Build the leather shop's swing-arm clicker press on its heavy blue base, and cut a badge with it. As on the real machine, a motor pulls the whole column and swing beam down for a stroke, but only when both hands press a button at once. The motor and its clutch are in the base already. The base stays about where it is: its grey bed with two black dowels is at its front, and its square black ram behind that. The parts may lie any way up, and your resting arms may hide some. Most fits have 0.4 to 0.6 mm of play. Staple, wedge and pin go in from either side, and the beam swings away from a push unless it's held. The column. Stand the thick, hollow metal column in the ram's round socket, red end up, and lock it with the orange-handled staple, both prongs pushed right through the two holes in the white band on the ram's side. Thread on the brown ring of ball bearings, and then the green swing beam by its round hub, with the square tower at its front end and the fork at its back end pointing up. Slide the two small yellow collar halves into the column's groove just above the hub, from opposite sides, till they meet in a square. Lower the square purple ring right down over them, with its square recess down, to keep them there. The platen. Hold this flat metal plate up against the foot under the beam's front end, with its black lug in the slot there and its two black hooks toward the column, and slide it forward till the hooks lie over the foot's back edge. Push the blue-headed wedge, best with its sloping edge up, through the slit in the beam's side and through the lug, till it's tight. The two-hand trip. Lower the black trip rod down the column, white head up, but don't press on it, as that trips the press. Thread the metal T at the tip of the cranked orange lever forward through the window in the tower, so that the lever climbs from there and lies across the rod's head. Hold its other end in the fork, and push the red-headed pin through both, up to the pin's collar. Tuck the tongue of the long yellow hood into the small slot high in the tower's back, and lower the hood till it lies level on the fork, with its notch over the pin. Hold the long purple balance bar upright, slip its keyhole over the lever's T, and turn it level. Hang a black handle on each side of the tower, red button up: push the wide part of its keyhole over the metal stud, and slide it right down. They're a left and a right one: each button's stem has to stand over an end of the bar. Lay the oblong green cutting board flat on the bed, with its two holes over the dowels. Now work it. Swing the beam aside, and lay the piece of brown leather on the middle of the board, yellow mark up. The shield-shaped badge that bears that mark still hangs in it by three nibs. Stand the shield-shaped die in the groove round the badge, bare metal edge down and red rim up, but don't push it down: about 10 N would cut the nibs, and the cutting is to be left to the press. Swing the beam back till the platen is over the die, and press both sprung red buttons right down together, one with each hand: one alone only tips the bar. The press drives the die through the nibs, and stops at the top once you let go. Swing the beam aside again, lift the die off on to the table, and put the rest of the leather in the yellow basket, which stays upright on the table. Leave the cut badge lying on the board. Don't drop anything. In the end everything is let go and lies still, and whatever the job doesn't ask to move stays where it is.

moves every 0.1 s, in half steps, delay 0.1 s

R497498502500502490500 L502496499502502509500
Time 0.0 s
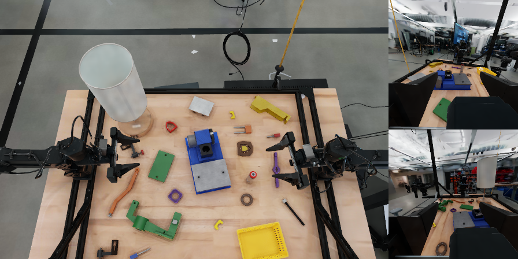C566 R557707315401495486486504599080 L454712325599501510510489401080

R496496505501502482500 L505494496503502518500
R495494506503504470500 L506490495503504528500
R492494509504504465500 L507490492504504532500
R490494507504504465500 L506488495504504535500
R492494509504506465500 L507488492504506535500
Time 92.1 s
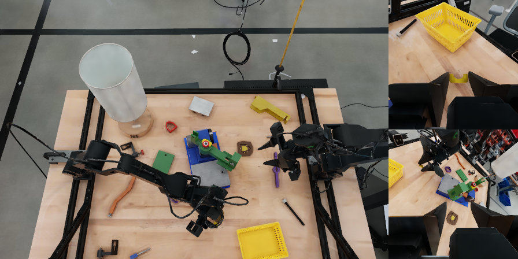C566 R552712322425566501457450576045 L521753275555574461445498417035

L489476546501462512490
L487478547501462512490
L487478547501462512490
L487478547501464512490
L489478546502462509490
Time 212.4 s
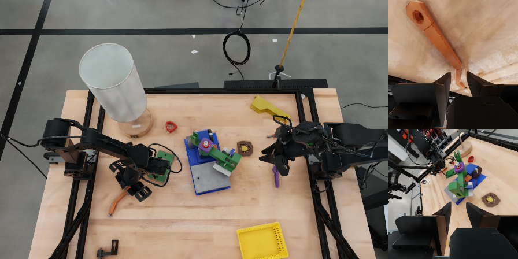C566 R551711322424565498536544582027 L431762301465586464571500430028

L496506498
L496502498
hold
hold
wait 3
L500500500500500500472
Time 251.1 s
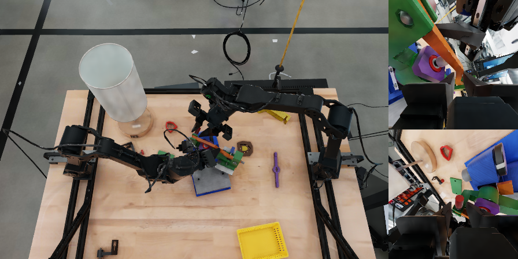C566 R498721346437573473577554465027 L519725332580525554542412478014

R528470517
R532464516
R522478513
R509492508
R502502506
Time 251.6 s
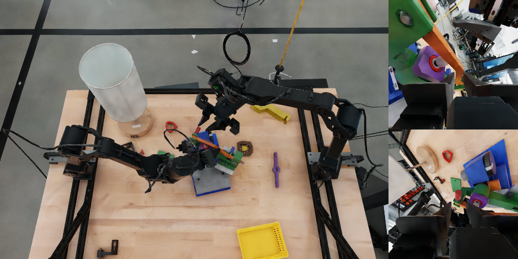C566 R503715348437573473577554465027 L519725332580525554542412478014

R502502506
R502502506
R501502504
R501502504
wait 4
R518508511508494497518 L500500500500500500506
R534516522517490492518 L500500500500500500506
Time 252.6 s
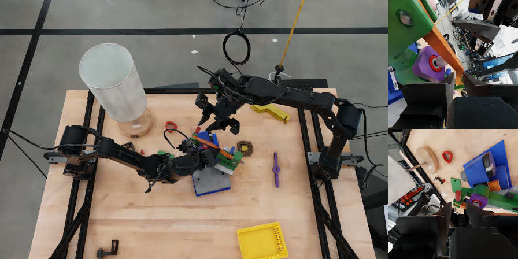C566 R504715349437573474577554465030 L519725332580525554542412478014

R550524530524484489511
R558528534528482487500
R540520523518486491500
R541520525517486490500 L484496489
R550524530520484487500 L470492480
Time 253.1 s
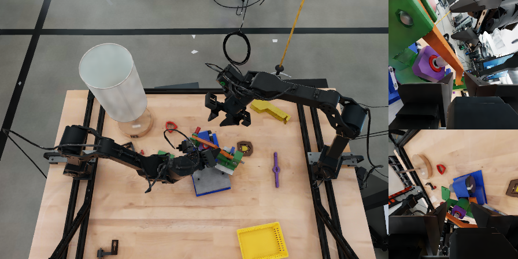C566 R515720356447582480584551485044 L519725332580526554543412478019

R541518525516486491500 L474492482
R541518525516484488500 L464492485502506506500
R550522527516480485500 L450488483506512511500
R541518525513484488500 L459492485504510509500
R541518525513484488500 L458492491508516514500
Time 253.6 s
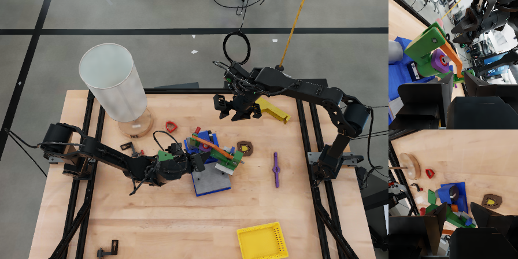C566 R526725363459590486590543506044 L510723327582528551545415474019

R550522527514478485500 L447490492510522520500
R542520523512482486500 L458492494509518516500
R542520526509482486500 L457494492508520514500
R550524527510478483500 L447490492509524518500
R541518525508482487500 L458492494506518515500
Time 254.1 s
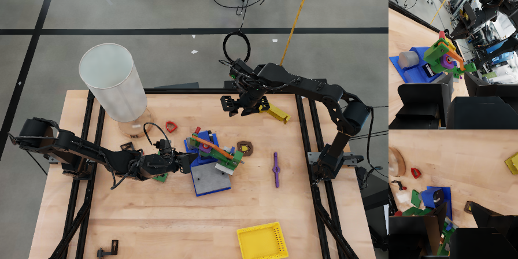C566 R537730369471595489592531524044 L498720326585536539551423461019

R542520523506480485500 L457494492508520514500
R552524529507476482500 L444490492510524517500
R542518523505480486500 L455492493506520515500
R542518523504480485500 L454492492506522515500
R550522527501476482500 L441490491508524517500
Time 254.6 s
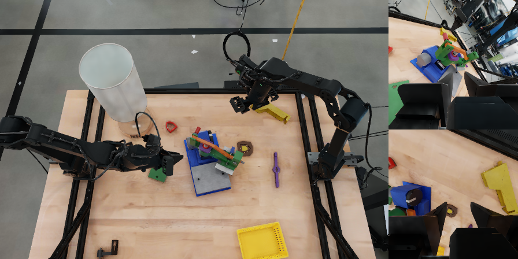C566 R548735375486599491589517542044 L486718324584546527553434447019

R542518523500480487500 L452492493507520512500
R542516523499480486500 L452492493505520514500
R549522529498476484500 L440488493506524515500
R541518525498478487500 L448490491505522514500
R541518525496478488500 L447490492505522514500
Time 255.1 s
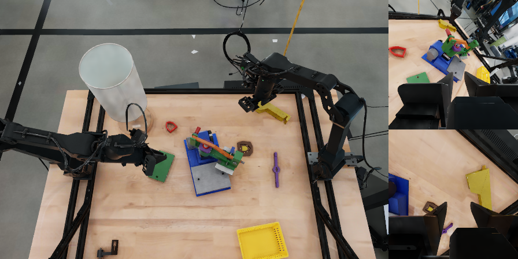C566 R560741382501599489580506559044 L473716322581557513550444434019

R544518525495478486500 L442486493504522512500
R542516523495480486500 L450488493503518510500
R534514519494484489500 L462492493503514508500
R529514516494486492500 L472492496501510504500
R529512516494486492500 L475494496501508504500
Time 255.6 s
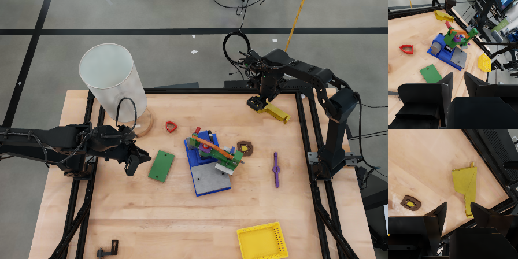C566 R569745387513598486570501571044 L461713321577564503544450426019

R522510513495488494500 L479494496502508503500
R514506509496492495500 L486496498501506502500
R513504508498494497500 L494498499
R512504506498494497500
R509504506498494497500
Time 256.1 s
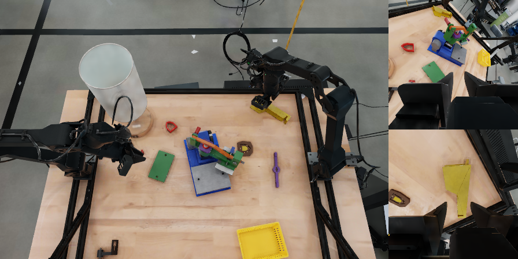C566 R574747390518597484564501577044 L457713320576565499542451424019

R508504504
R508504504498496497500
R509504506496496498500
R508504507497496500500
R504502502
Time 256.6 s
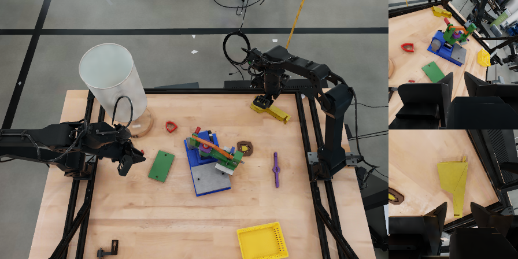C566 R576748391521596482561501579044 L457712320576565499541451424019

hold
hold
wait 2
R505516496
R506528495500500497500
R506526495
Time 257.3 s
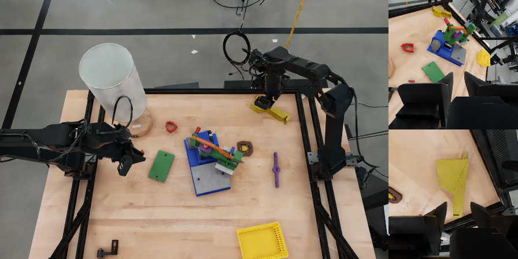C566 R577750390521596482561502580044 L457712320576565499541451424019

R505520496
R504520495
R503518498
R503514498
R503510498
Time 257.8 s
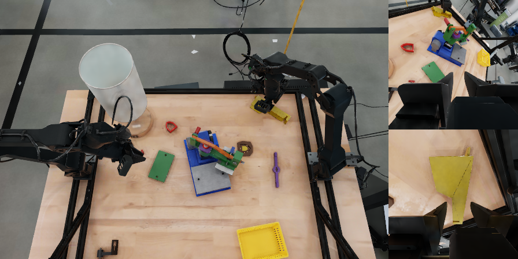C566 R578755390522596482560501580044 L457712320576565499541451424019

R503510498
R503510498
R502510499
R502510499
R502508499
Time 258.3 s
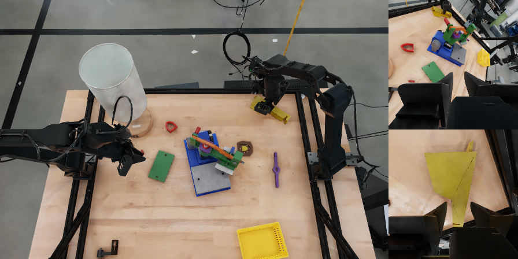C566 R579757389522596482561501580044 L457712320576565499541451424019

hold
hold
hold
hold
hold
R500500500500498500460
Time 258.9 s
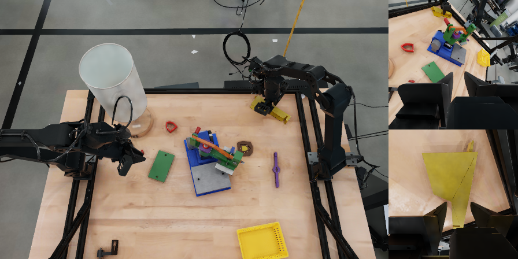C566 R579758389522596482561501580044 L457712320576565499541451424019

R500500500500500500460
R500500500500500500469
R500500500500500500474
R500500500500500500474
R500500500500500500474
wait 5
R500480500 L506496501491494502527
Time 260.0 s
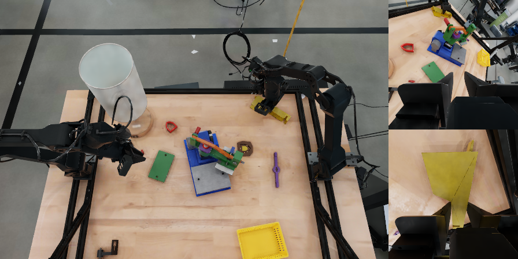C566 R579758389522596482560501580027 L457712320576565499541451424019

R500460500 L514490505482490503527
R486446488504492512490 L520486507472484506516
R472446476508484521490 L524484505468482507500
R463456468510476527490 L525482504468482507500
R460464467512474529490 L526482505466480508500
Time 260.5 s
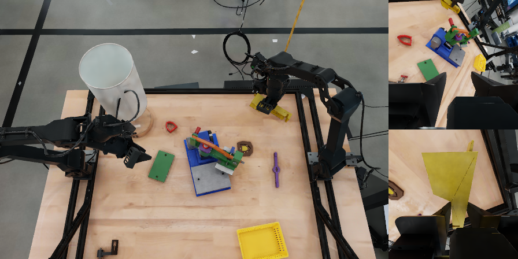C566 R576748386515598486554503584027 L461710321574567495552439440046

R459470465512474529490 L526482505466482508500
R460470467512474529490 L525482506467480510500
R462472469512474529490 L526482505467482510500
R462470469513472528490 L526482505466482508500
R460470467512472526490 L526482505466482508500
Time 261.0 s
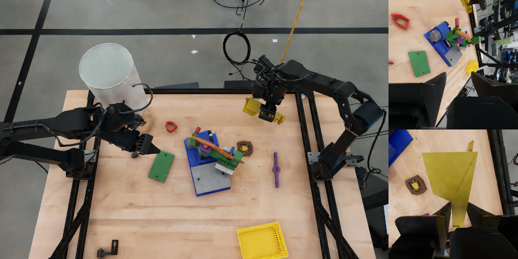C566 R567740378492600497533505594027 L468705323570570488564430468046

R460470467512472526490 L524482505466482508500
R462470469513472528490 L525482506467482510500
R463470470513472528490 L526482505467482510500
R463470470514472525490 L526482505466482511500
R463472468514472525490 L525482506466482511500
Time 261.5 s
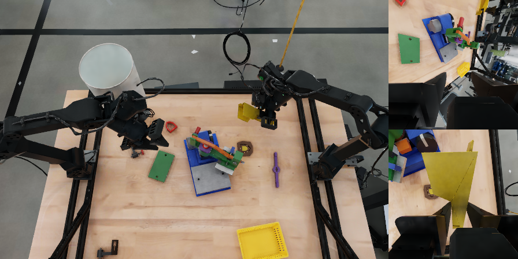C566 R557733370469595503508499600027 L474701324568570479572430500046

R463472468514472525490 L525480506466482511500
R463470468515472526490 L525482504466484511500
R464470469515472526490 L525482504466484511500
R464470469514472525490 L526482505466484511500
R464472469514472525490 L526482505467484512500
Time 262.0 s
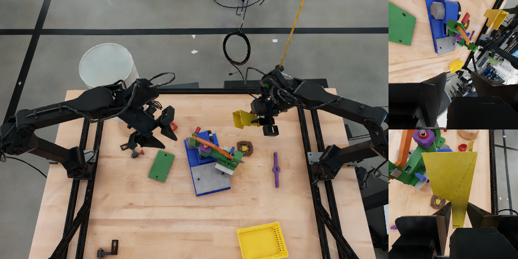C566 R548726362449586504486487598027 L481696325566568468575442531046

R464470469516472525490 L526482505467484512500
R466470468516472525490 L524480505465484514500
R466470468516472525490 L525480506465486514500
R466472468516472525490 L525480506465486514500
R464470469516472525490 L525482504466486515500
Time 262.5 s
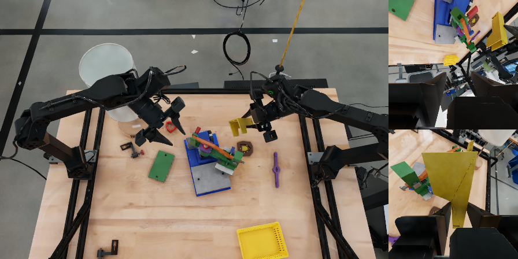C566 R540719354431572500467469589027 L487691326564564458574462555046

R466468468516472525490 L525480504466486515500
R466468468516472525490 L526480505466488515500
R466470468516474525490 L525482506468488514500
R467470470516474525490 L524482505470488513500
R469470468519474526490 L518486504474490512500
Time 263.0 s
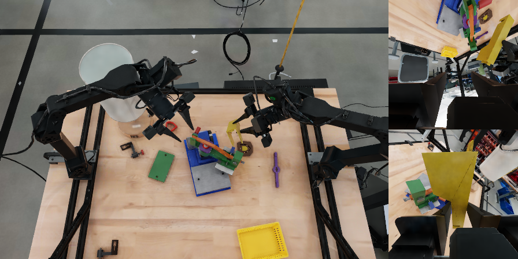C566 R531712346418556490457449575027 L494686328562559448570489571046

R468470467519474526490 L514490502480494510500
R466470468519474526490 L508496501489498506500
R469470468518474527490
R469472468518476527490
R468470467518476527490
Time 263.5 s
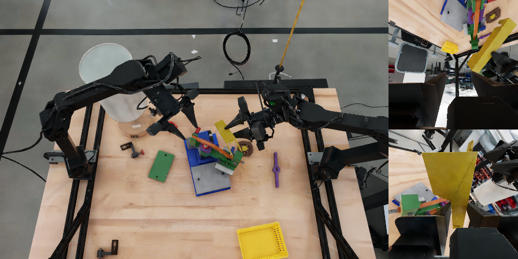C566 R523704338410539479456429555028 L496684328561556444567501574046

R468470467519476526490
R469470468520476527490
R469468468519476528490
R469468468519476528490
R470470470519478528490
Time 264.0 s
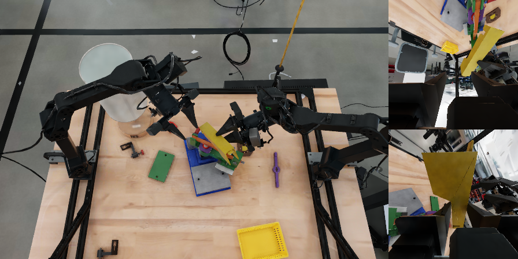C566 R515698331409523465465413534028 L496684328561556444567501574046

R472472473518480527490
R483482480510486517490
R485484484510490513490
R485484486510492513490
R486484485508492514490
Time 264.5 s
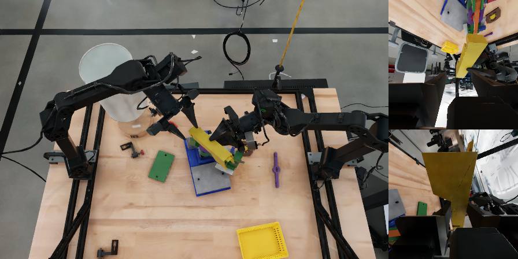C566 R510693325412512455477405520028 L496684328561556444567502574046

R490488487506492511490
R494492492505494506490
R494492492505496506490
R492490493505496506490
R494492492505496506490
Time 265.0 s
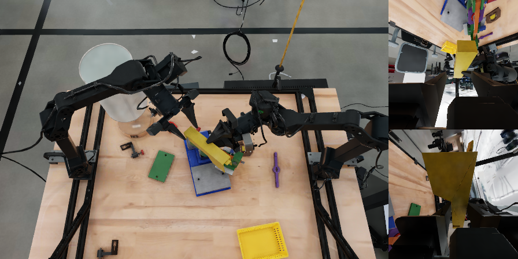C566 R507691323413508451483402514028 L496684328561556444567502574046

R494492495505496506490
R495494494503496508490
R498494497
hold
hold
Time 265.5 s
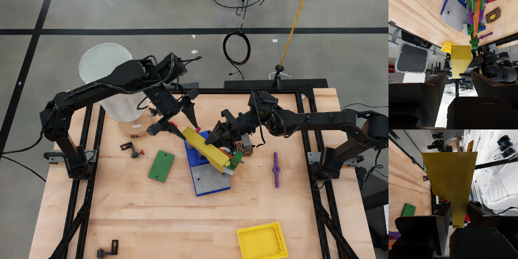C566 R506689322414505449488401511028 L496684328561556444567502574046

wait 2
L510508493
L519516486501502502500
L518514484
L514512489
L511512492
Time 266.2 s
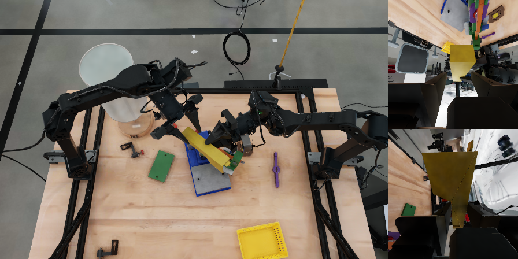C566 R506689322414505448488401511028 L499687326560556443568502573046

L510512490
L508508491
L506506495
L505506496
L506508495
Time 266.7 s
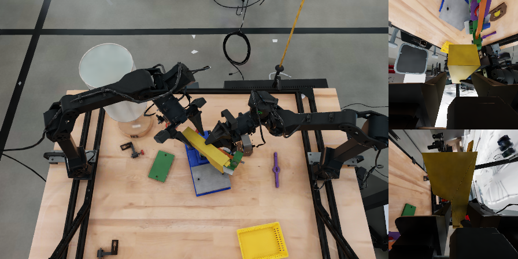C566 R506689322414505448488401511028 L501689324560556443568502573046

L507506492
L507506492
L503504498
hold
hold
